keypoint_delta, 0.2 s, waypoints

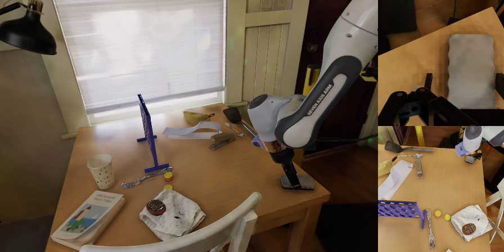R 341 582 637, 45 89 -4, -12 2 -99, 80. Camera 595, -3 47 88, 100 7 0

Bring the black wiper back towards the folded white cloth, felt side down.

R502494494490507497491503497
